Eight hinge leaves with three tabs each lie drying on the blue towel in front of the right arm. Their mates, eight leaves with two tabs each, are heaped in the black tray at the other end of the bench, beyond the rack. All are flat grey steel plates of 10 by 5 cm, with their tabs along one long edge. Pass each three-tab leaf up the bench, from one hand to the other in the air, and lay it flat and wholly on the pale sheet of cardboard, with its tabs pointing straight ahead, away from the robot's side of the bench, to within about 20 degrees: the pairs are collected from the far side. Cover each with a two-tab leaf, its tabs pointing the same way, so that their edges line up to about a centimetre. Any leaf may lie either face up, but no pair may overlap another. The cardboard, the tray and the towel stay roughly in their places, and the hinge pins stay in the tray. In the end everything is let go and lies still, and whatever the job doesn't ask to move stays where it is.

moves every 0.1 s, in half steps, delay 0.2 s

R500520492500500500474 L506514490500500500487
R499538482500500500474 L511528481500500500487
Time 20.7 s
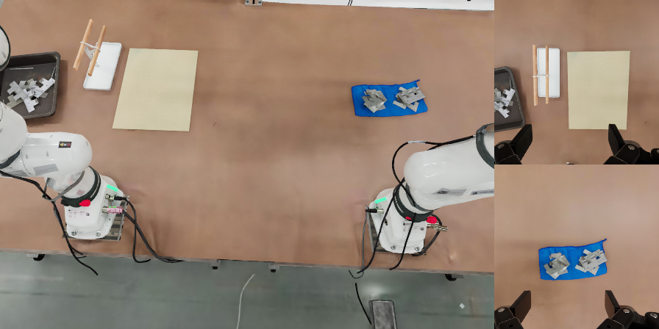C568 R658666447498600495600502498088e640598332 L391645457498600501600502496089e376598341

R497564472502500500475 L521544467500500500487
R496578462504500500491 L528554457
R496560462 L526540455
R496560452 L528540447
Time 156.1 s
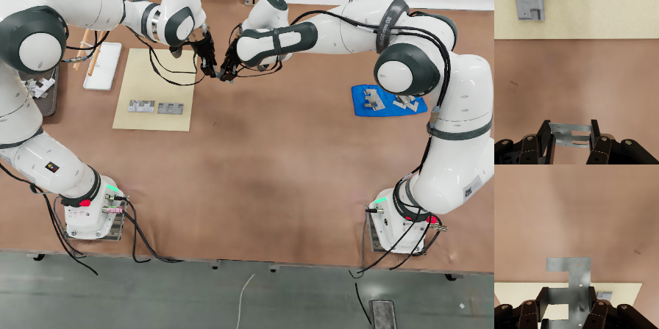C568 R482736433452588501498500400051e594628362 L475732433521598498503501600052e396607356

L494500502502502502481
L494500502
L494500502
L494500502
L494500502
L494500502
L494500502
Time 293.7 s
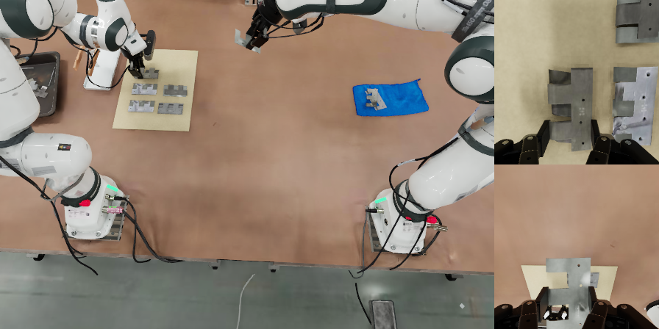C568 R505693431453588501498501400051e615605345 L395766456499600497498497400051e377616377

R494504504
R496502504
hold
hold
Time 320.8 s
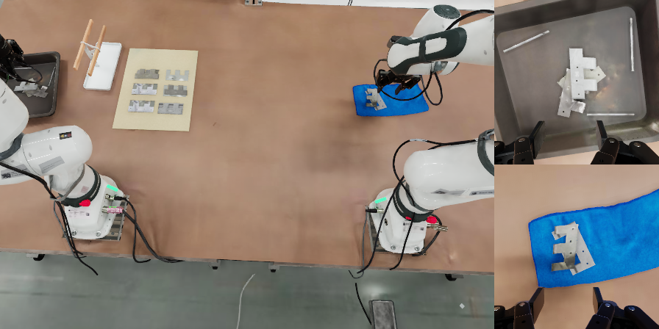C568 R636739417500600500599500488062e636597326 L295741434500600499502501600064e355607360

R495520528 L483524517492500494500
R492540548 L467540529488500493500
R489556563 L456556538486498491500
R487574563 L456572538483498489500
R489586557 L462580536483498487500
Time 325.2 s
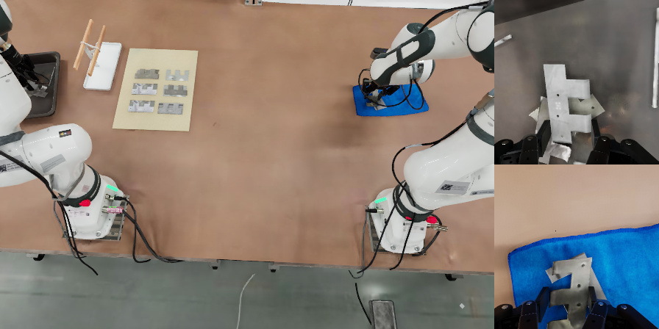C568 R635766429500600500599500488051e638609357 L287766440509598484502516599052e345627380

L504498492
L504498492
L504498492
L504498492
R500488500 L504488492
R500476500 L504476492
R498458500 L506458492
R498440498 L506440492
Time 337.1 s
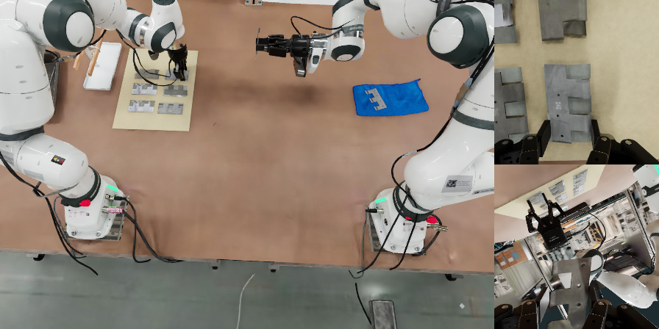C568 R512709444400498503498456410051e626624374 L440767456500600499508501600052e396622379

R494532502492500496490 L498494494
R498522502496500496490 L498494494
R500510502 L498494494
R502504502 L498494494
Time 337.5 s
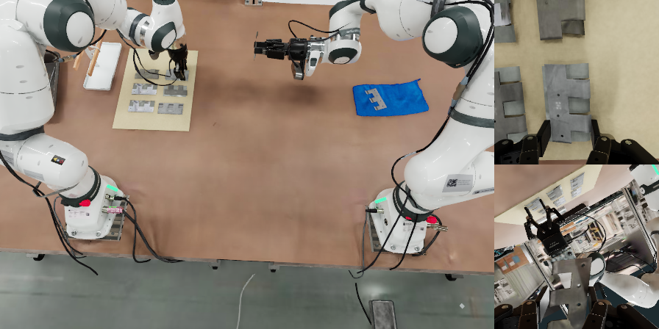C568 R510713444400498503499452412051e625626375 L440767456500600499508501600052e396623379

R502502502 L498494494
R502504502 L498494494
R502504500 L498494494
R502504498 L498494494
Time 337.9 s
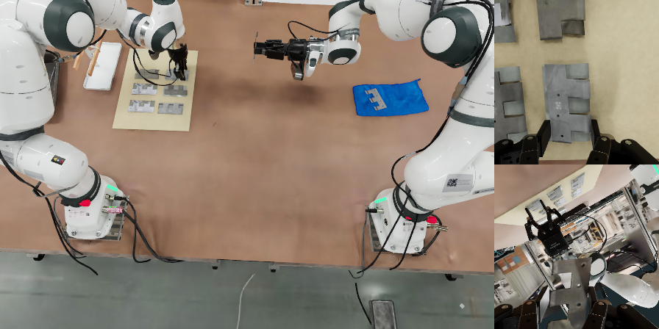C568 R510713445400498503498452413051e625627376 L440767456500600499508501600052e396622379

R502502498 L498494494
R504502498 L498494494
R504502498 L498494494
R504502498 L498494494
R502502496 L498494494
R502502496 L498496494
R502500496 L498496494
R502500496 L498498494
R502500496 L498500494
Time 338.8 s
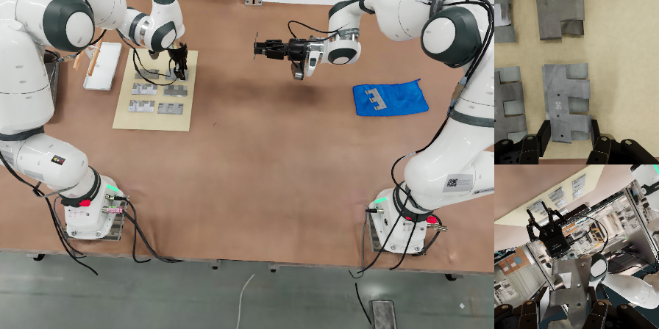C568 R510714445400499503498451413051e625627376 L440766456500600499508501600052e396622379

R502500496 L498500494
R502500496 L498500494
R502500496 L498500494498500502525
R502498496 L498500494498500502525
R504498496 L498500494498500500525
R504498498 L498500496498500500517
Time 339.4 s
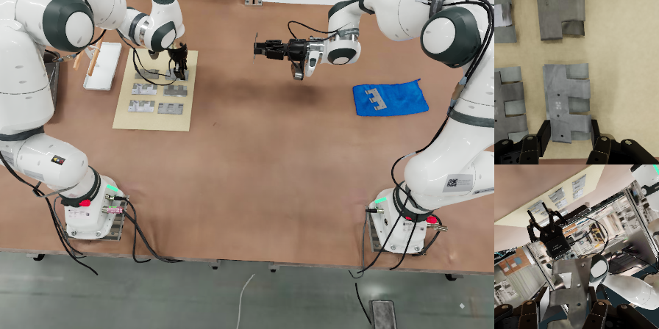C568 R510714445400499503498451413051e625627376 L439766456500600499508501600066e396622379

R504496498 L498500496
R502496496 L498500496
R502496496 L500500496
R502496496 L500500496
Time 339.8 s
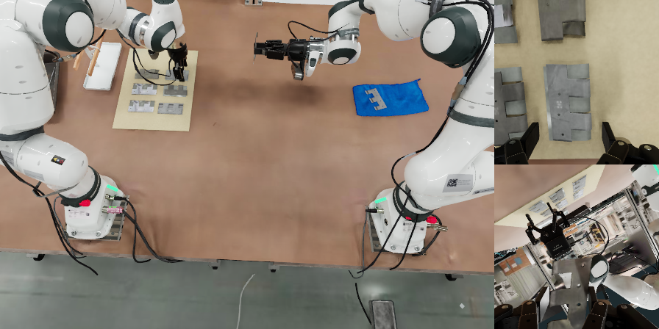C568 R511714445400499503498451413051e625627376 L439766455500600498508502600077e396622379

R502496496
R502496496
R502496496
R502498496
R488500495 L500478498
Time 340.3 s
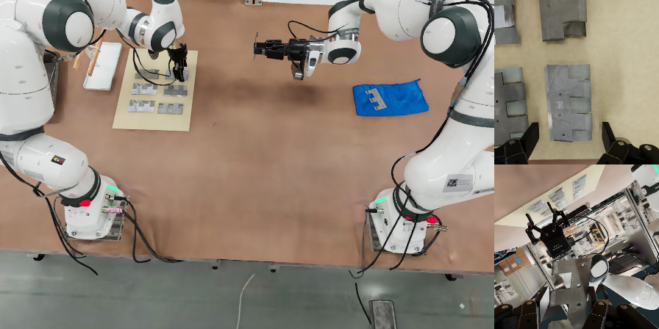C568 R510713445400499503498452413051e625627376 L439766455500600498508502600077e396622379

R472502495 L500456500
R452504496 L502436500499494484500
R434502501 L502426500497490468500
R418500508 L500424494492486456500
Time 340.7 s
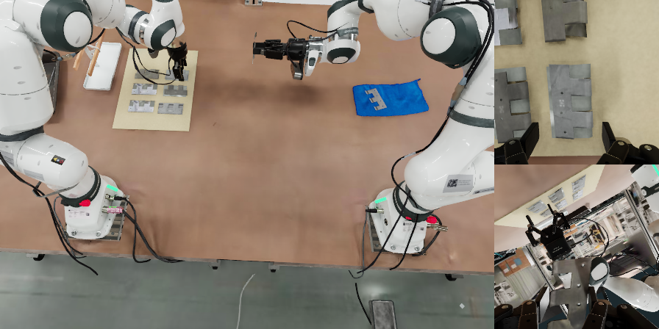C568 R508714444400501502498452412051e623626375 L440762456500600498507502600077e394620377

R407500514 L494428494492486450500
R397504521498504506490 L494430494492486448500
R393508525498506506490 L500430494492486446500
R395512527496506508490 L504430494490486446500
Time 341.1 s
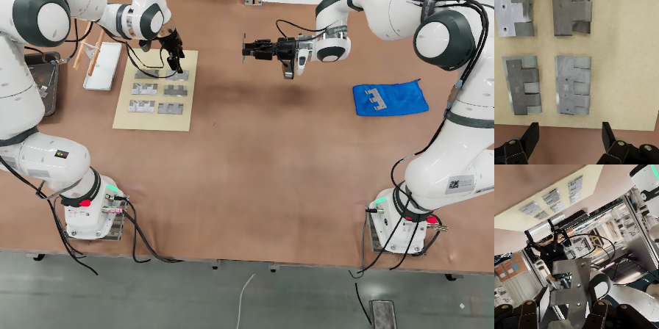C568 R497712442400503500499453412051e618628375 L440750456523597495500505600077e386615374

R397514529496506508490 L506428496490486446500
R405514530496506508490 L506426498490486448500
R411514532496508508490 L506426500490486446500
R419512532496508508490 L506424502490486446500
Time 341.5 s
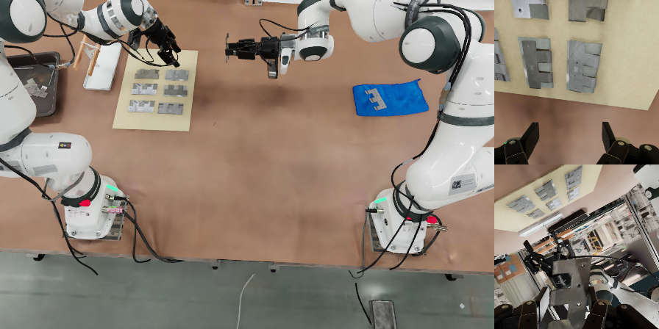C568 R482712441400504499499453412051e612632376 L440740454548587491496513599077e377611370

R423512529496508508490 L506424506490486446500
R431510527496508508490 L506424508488486446500
R437512527496508508490 L509422512488486446500
R445512526494508508490 L515420515488486446500
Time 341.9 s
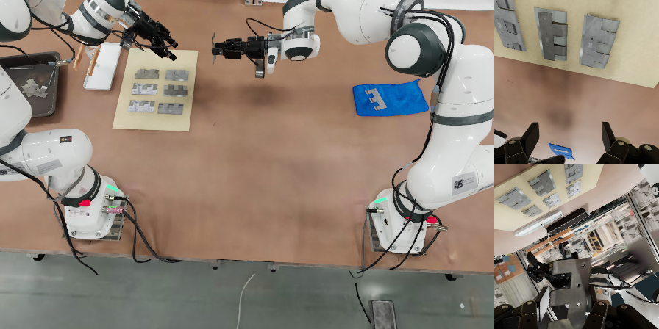C568 R471712442400504499499454411051e606638377 L440728452571569487494525597077e371610368

R451512526494508508490 L519418519488486445500
R465514528494508508490 L525418523488486445500
R477514527496508508490 L531422527488486445500
R487514525496508508490 L541432530488486445500
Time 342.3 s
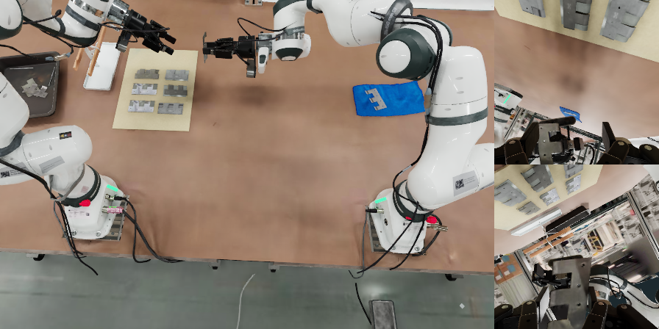C568 R465712442400503499499453412051e603641377 L442717449586548484497535593077e367610368

R493514524496508506490 L549442532485486443500
R493512522496506506490 L559458531483488443500
R493512520496506506490 L566470533483488441500
R493512518496506506490 L570484537486488449500
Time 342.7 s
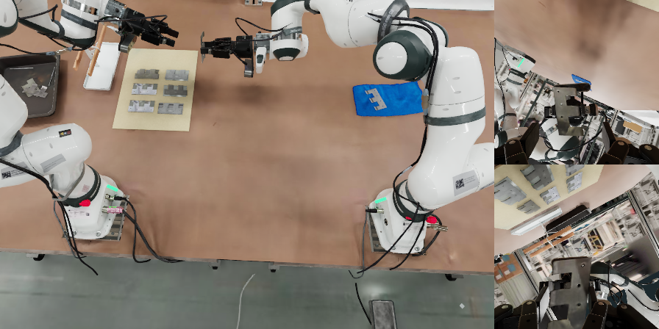C568 R464712443400503500499453412051e602642377 L449707447596524483504545589077e364612371

R493514518496506506490 L566492541490488458500
R495514516496506506490 L552496544495490468500
R493514516496506506490 L544496544499490478500
R495514516496506506490 L538496544501490484500
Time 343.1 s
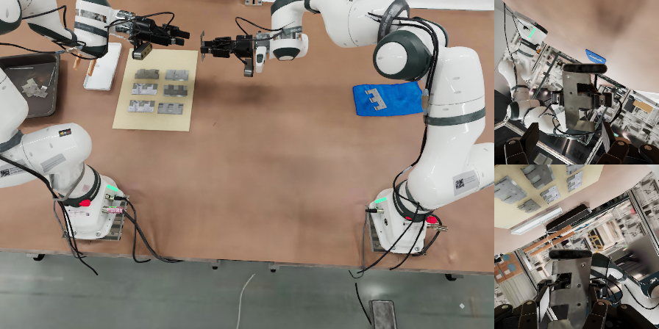C568 R464712443400503500499453412051e602642377 L458706445598507483511550586077e363616376

R495514516496506506490 L536496544503490488500
R493514516496506506490 L536500542504490490500
R493514516496506506490 L528502543504488492500
R495514516496506506490 L526506543504488494500
